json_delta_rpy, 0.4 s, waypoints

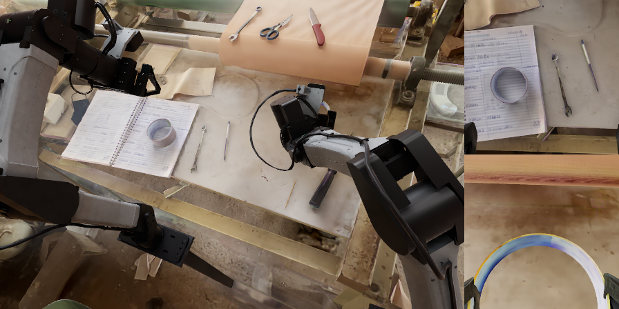R 451 4 78, 88 -1 -47, 0 -100 2, 85. L 271 365 297, 44 1 -90, -1 -100 -1, 98. Camera -51 -98 700, 42 36 -83, 37 -91 -21

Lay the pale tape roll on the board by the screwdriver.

{"right": {"position": {"x": 1.8, "y": -4.8, "z": -48.9}, "rotation": {"roll": 0.1, "pitch": -1.6, "yaw": -1.6}, "grip": 0.44}}
